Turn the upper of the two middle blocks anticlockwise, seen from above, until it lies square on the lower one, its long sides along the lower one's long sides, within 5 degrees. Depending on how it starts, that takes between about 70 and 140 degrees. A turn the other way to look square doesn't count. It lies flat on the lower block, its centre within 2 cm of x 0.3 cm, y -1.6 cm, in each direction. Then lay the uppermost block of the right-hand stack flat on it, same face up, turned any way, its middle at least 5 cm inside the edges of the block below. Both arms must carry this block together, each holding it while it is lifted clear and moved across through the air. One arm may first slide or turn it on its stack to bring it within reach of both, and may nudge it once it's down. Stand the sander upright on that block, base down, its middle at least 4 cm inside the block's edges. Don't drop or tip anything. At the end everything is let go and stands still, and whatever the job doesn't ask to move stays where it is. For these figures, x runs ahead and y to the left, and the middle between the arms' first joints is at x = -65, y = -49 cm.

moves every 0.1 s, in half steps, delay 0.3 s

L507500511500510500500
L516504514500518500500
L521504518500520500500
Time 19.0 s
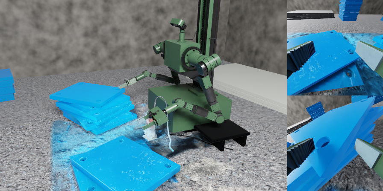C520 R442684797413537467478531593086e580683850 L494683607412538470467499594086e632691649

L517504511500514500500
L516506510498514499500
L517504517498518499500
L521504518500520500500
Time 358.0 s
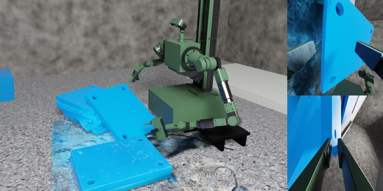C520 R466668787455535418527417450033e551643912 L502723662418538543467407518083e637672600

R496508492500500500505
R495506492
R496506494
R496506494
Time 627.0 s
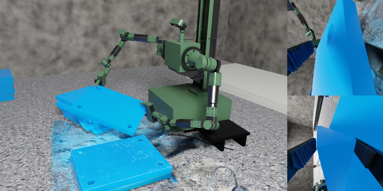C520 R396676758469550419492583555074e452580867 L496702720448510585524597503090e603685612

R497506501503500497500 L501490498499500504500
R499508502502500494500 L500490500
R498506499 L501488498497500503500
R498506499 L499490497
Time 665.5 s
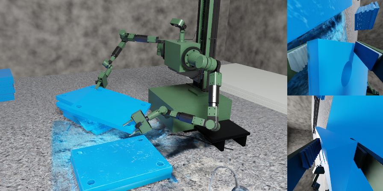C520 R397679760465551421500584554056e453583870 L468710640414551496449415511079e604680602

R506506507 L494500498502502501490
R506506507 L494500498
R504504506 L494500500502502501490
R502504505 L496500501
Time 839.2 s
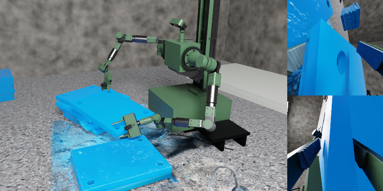C520 R421682756511541410456584533062e446581851 L451704627405533499468409526090e599679600

R501494498497506497510
R503494499498506495510
R503494499499506496500
R503494499497506497500
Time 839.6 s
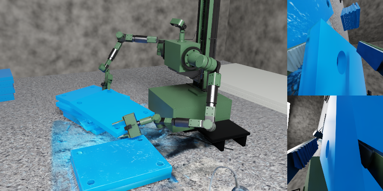C520 R421680755509539408456584532079e446580852 L451704627405533499468409526090e599679600

R502494501495508496500
R500498500497506497500
hold
hold
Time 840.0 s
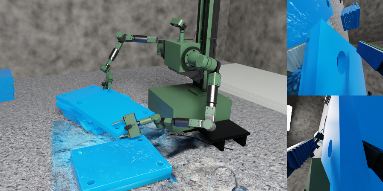C520 R422679755506537407458585531082e447581854 L451704627405532499468409526090e599679600

hold
hold
hold
hold
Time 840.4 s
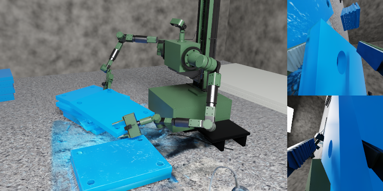C520 R422679755506537407459585531082e447582856 L451704627405532499468409526090e599679600

Re506512524
Re514528548
Re518536556
Re521542559
R493496502e526550563
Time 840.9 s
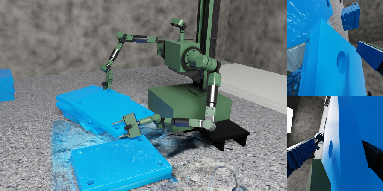C520 R422679755506537407459586532083e448583858 L451704627405532499468409526090e599679600

R489494500e530556564
R487494502e532562565
R483494505e535566562
R483494506e540576564
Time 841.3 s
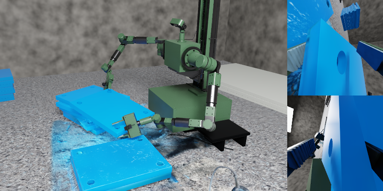C520 R423680755507537407460586531083e451591868 L451704627405532499468409526090e599679600

R483494506
R478494509502504505500
R478494507502504505500e525542537
R480494508e525544537
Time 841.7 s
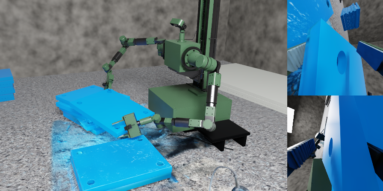C520 R424680755507536407460587530083e454598874 L451704627405532499468409526090e599679600

R476492508502504505500
R473492509502506505500
R473490509502506505500
R480496508501504504500
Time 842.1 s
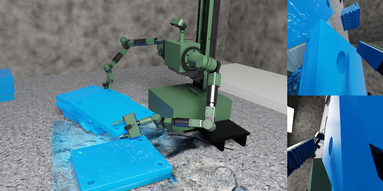C520 R424681755508536407461587531083e455601876 L451704627405532499468409526090e599679600

R486498503
R492500504
R494500504
R495500502
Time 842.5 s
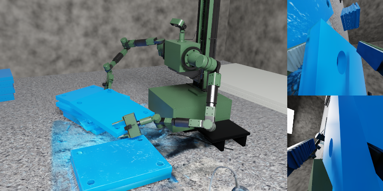C520 R423680755506536407462587531084e456603878 L451704627405532499468409526090e599679600

hold
hold
hold
hold
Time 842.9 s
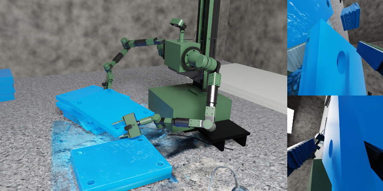C520 R422680755506537407460586531083e457603878 L451704627405532499468409526090e599679600

R498498499
R497496497
R496496494
R494496493
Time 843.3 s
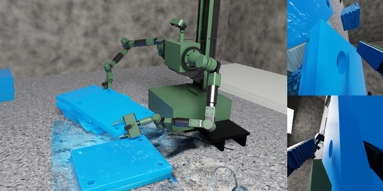C520 R422679755506537407460586532083e457603878 L451704627405532499468409526090e599679600

R495496496
R499496497
R501494498
R501494498 L500498500
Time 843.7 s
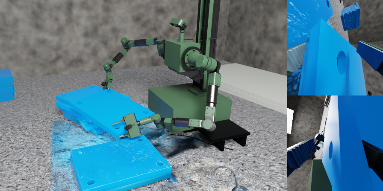C520 R421679755505537407461586532083e457603878 L451704627405532499468409526090e599679600

R499494496
R499492496 L499498497
R501492496 L499496497
R501492496
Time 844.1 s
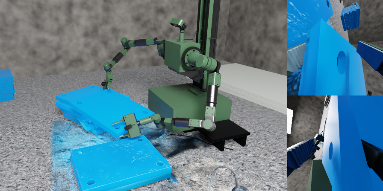C520 R421679755505537407461586533084e456602878 L451704627405533499468409526090e599679600

R499490496497498501500 L500496500
R499490496
R501490496498500499514 L498496499
R501490496 L498496499
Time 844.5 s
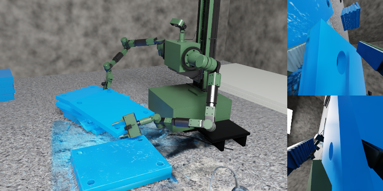C520 R421679755505538408460586533085e456602878 L451704627406533499468409526090e599679600

R499492496 L498496499
R499494496
R499494497
R499494497
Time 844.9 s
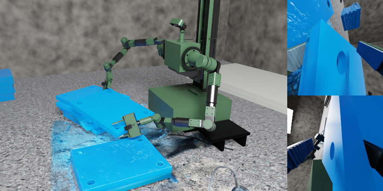C520 R421678754505537407460586532090e456602878 L451704627406533499468409525090e599679600

R499494497498498499506
R499496497
R501496498
R501496498
R499496497
R499496497
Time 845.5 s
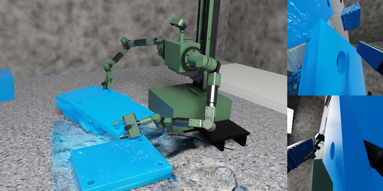C520 R421678754506537407461586532090e456602877 L451704627406533499468409525090e599679600

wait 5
R500496500499500502490 L501496496499500502490
L502496494
R501498498500500500460 L502498494
R501496498498500499460
R501494498498500499460
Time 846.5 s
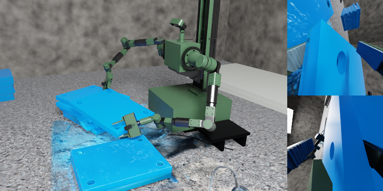C520 R421678754506537407460586532087e456602877 L451704626405533499468409525089e599679600

R500500500500500500460 L500500500
R500500500500500500460 L500500500500500500460
R499516504503500499460 L497498509
R499506502501500498460 L496498511500500500460
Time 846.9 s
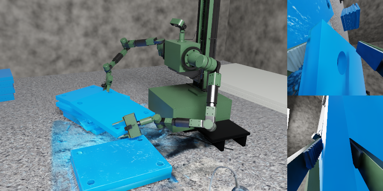C520 R420683755504540409460584535050e456603876 L451704626405533498468409525089e599679600

L497496508502500501460
L498498506504502501460
L500500506504502501460
L500500506502502501460
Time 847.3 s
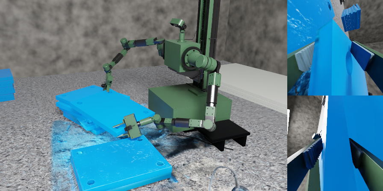C520 R420684756505540409461585535050e456603877 L451705625406533497467410527064e599679600

L496498516
L491496524
L492498529
L494496521
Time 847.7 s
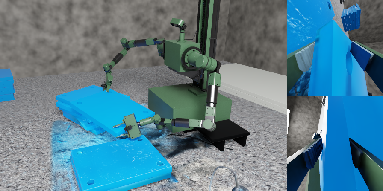C520 R420684756505540409461585535050e456603877 L451705625406533497467409527064e599679600

L494492521503502503460
L499494515506502502460
L498494516506502502460
L497492514
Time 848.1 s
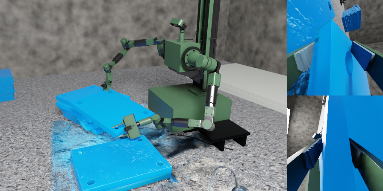C520 R420683756505540408461585535050e456603877 L450706625406533495467410528066e598680602

L499492515
L499494515
L498494512
L498494512
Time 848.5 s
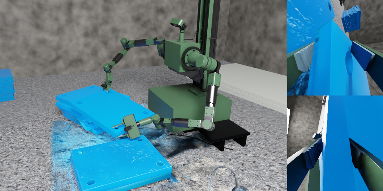C520 R420683756505540408461585535050e456603877 L450706625406533494467410528066e598680602

L500494513
L499494515
L497494514
L498494512
R498500499 L498494512506504502490
R498498499 L498492510506504502490
R500496500497500501490 L498490510505504504490
R499496502 L498494506505502504490
R499496502 L497496508505502504490
R497496501497500501490 L497494508
R498496499 L500494506
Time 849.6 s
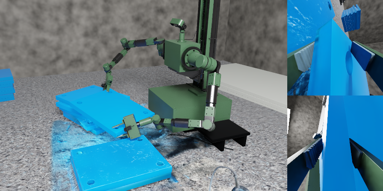C520 R420683756505539408460585534049e456604877 L450706625406533496468409527065e599680602

R500496500 L499494504
L498494506
L499494508
L500494506
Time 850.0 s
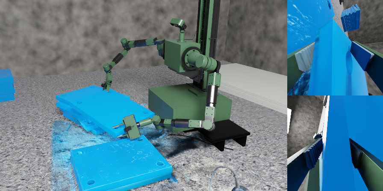C520 R420683757504539408459585534049e457604878 L450706625405532497468409526064e599680603

L498496506
L497494508
L500494506
L500494506
L497494508
L498496506
L500494506
L500494506
L498496506
L498494506
R499496497 L498494506
R499494497 L496494505
R498492499 L497494503
R499492497 L497494503
R499492497 L495494502
R499492497 L496494501
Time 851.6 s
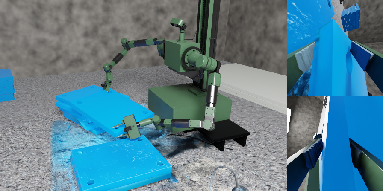C520 R419683757504539408459585534049e457604878 L450706626405532498469409526064e599680603

R501494498 L497494501
R501496498 L499494504
R501496498 L499496504
R501496498 L499496502
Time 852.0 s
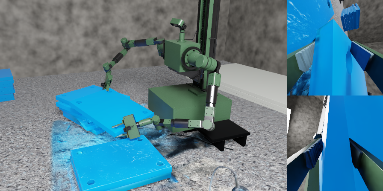C520 R419682757504539408459584534049e457603878 L449705626405532498469408526064e598680602

R503496499 L499494502
R503496497 L499494504
R501496498 L499496502
L499496502
R501496496 L499496504
R501496498 L497496503
L497494501
R503496499 L499494502
R503498499 L499496504
R501498498 L499496504
R501496496 L499496502
R501496496 L499496502
R503496499 L499494502
R503496497 L500494500
R505494493 L501494498
R505494493 L503494497
R505494491 L503494497
R505494491 L503494497
R505492493 L503494497
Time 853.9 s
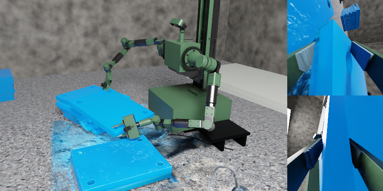C520 R419682756504539408459584534049e456603878 L450705625405532498469408526064e599680602

R504494495 L500496500
R503496497
R503496499 L499496502
R501496498 L499496502
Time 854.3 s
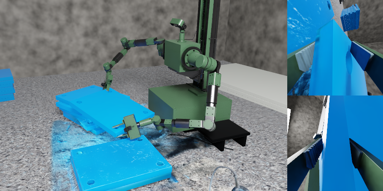C520 R420681755504539408459584535049e456602877 L450705624405532498469408525064e600679601

R501496498 L499496502
R503496497 L499496502
R503496497 L499496502
R503496499 L499496502
R501496498 L499496504
R501496498 L499496504
R503496499 L499496502
R503496499 L499496502
R501496498 L499496502
R502496494 L500496500
R505496493 L503496497
R507496492 L503494497
R505496491 L503496497
R505496493 L501496496
R505494493 L503496497
R504494495 L503496499
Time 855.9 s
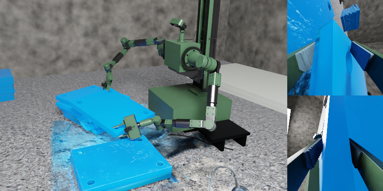C520 R421681754504539408459584535049e456602877 L451705623405532498469408525064e600679600

R503496497 L499496502
R501498496 L497496501
R501496498 L499496502
R501496498 L499496502
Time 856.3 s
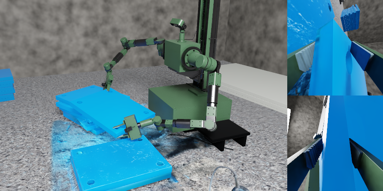C520 R421681753504539408459584535049e456602877 L451705622405532498469408525064e601679600

R503496499 L499496502
R503496499 L499496504
R501496498 L499494504
R501496498 L499496502
R503496497 L499496502
R503496497 L499496502
L499496502
L499496502
R501496496 L500496500
R505496493 L501496498
R505496491 L501496496
R505496491 L503496497
R505496491 L503494497
R505494493 L503496497
R504494495 L501496498
R503496497 L499496502
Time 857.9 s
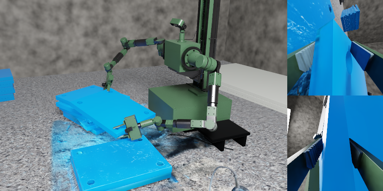C520 R422681752504539408459584535049e456602876 L452705621405532498469408525064e602678599

R503496499 L499496502
R501496498 L499496502
R501496498 L499496502
R503496497 L499496502
R503496497 L499496502
L499496502
R501496498 L499496502
R501496498 L499496502
R503496499 L499496502
R503496499 L499496504
R501496498 L499496504
R504496495 L500496500
R505496493 L501496496
R505496491 L504496495
R505496491 L503496497
R505496493 L503496497
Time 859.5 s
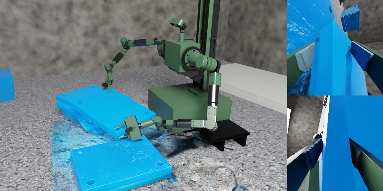C520 R422681751503539408459584535049e455602876 L453705620405532498469408525064e602678599

R505496493 L501496496
R504496495 L501496498
R503496497 L500496500
R503496497 L499496502
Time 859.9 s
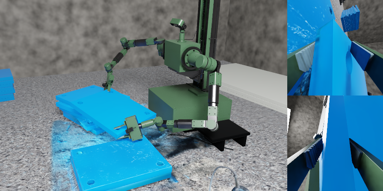C520 R423681750504539408459584535049e455602875 L453705619405532498469408525064e603678598

R503496497 L499496502
R501496498 L499496502
L499496502
R503496499 L499496504
R503496499 L499496502
R503496499 L499496502
R501496496 L499496502
R501496498 L499496502
L499496502
R503496497 L499496502
R504496495 L500496500
R505496493 L503496499
R505496493 L503496497
R505496493 L502496494
R505496491 L501496496
R505496491 L503496497
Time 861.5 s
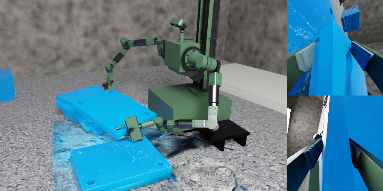C520 R424680749504539408459584535049e455602875 L454705618405532498469408525064e604677598

R504496495 L503496499
R503496497
R503496499 L499496502
L499496502
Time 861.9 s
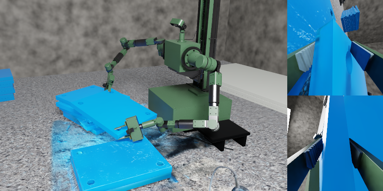C520 R424680748504539408459584535049e455602875 L455705617405532498469408525064e605677597

R501496498 L499496502
R501498496 L499496502
R503498497 L499496502
R503496499 L499496502
R501496498 L499496504
R501496498 L499496502
R503496499 L499496502
R503496499 L499496502
R501496498 L499496502
R502496494 L500496500
R505496493 L501496496
R507496494 L501496496
R505496491 L503496497
R505496491 L503496497
R507496492 L503496497
R504496495
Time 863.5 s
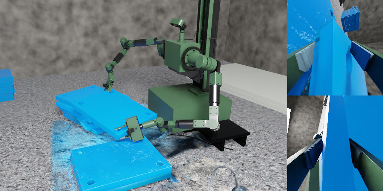C520 R425680747504539408459584535049e455602874 L455705616405531498469408525064e605677597

R501496496
R501496498
R503496499 L499496502
R503496499 L499496502
